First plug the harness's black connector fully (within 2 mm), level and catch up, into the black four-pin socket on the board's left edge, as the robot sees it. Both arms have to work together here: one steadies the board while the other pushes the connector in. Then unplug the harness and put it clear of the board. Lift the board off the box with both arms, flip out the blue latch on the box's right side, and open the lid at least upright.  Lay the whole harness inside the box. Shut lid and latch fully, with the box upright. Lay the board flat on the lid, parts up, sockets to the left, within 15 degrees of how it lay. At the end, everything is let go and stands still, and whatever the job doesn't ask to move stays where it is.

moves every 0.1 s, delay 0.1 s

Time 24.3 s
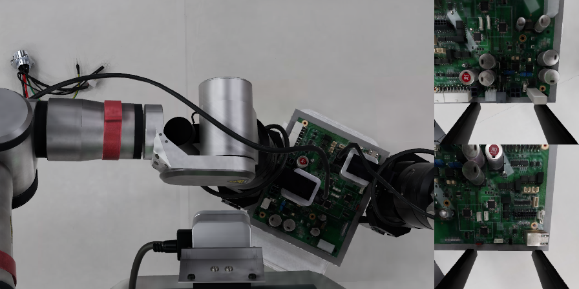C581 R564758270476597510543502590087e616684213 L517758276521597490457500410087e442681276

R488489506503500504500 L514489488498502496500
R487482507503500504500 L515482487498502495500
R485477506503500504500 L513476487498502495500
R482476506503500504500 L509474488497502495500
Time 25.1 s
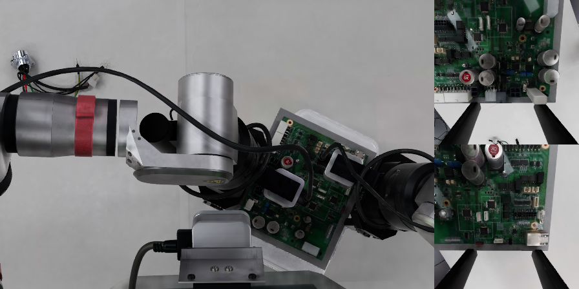C581 R555752269476597510544502590087e614687216 L508751275520597489457499410087e433676277

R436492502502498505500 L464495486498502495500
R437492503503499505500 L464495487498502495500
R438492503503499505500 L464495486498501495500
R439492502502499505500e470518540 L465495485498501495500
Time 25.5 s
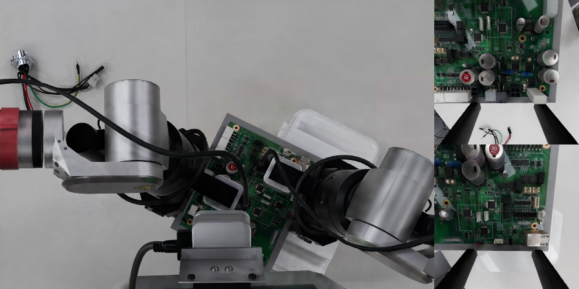C581 R534752267476597509543502590087e603698227 L488751273521597489456499410087e414672271

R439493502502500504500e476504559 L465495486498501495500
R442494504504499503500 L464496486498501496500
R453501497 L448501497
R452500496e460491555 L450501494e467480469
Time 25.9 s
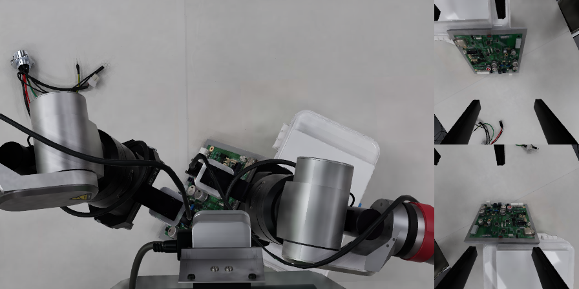C581 R510750266471595511544503590087e589702246 L471749269525596488455501411087e398664261

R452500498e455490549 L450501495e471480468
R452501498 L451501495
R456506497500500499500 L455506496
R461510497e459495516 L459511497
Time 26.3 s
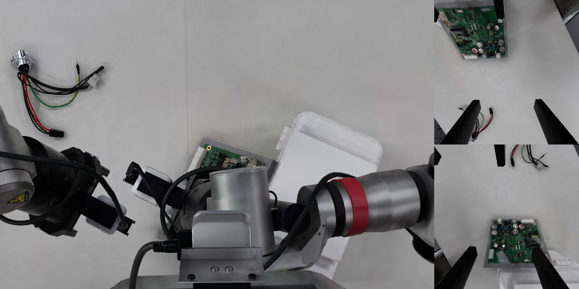C581 R490750264472595511543502590087e570700261 L451750267525596488454501411087e388656249

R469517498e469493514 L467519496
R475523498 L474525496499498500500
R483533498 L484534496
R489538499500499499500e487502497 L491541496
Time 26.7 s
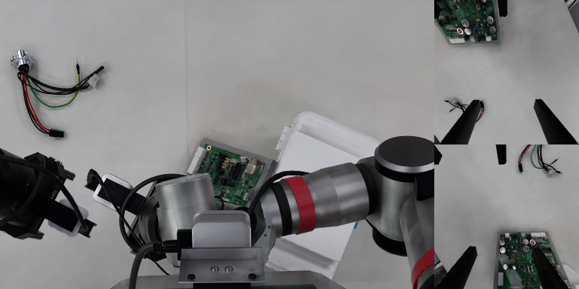C581 R477759262472595512544502590087e557700264 L438759266526596488456501410087e386655244

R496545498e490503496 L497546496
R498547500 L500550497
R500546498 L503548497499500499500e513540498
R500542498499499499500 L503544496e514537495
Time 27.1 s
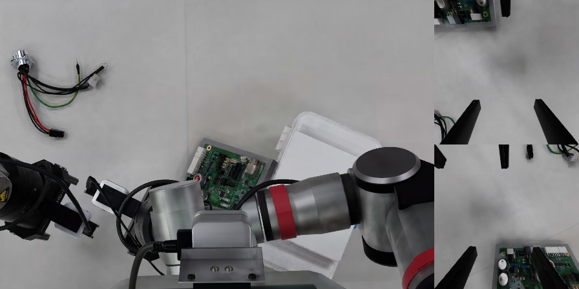C581 R474777262472595511543502590087e553702261 L437778266526596488456500410087e389668246

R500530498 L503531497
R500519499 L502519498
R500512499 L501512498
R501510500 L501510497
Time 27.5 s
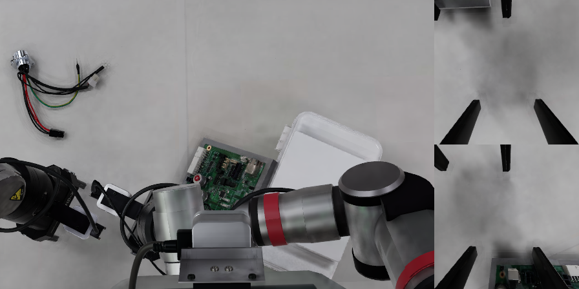C581 R474788262473596510543502590087e550704257 L437790265526596487456500410087e394678245

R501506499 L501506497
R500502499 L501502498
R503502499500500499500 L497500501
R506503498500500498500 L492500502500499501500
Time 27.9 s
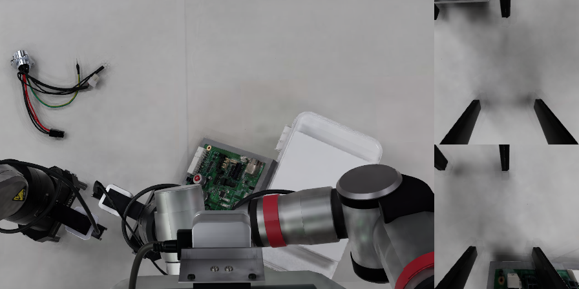C581 R475790262473596510543502590087e550705256 L437792265526596487456500410087e395679245

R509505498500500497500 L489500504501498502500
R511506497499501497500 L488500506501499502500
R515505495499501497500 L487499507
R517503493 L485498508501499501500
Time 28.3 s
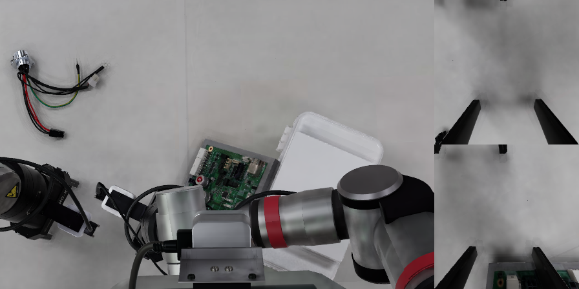C581 R477791261475596510543502590087e551705256 L433792266525596488457500410087e394678245

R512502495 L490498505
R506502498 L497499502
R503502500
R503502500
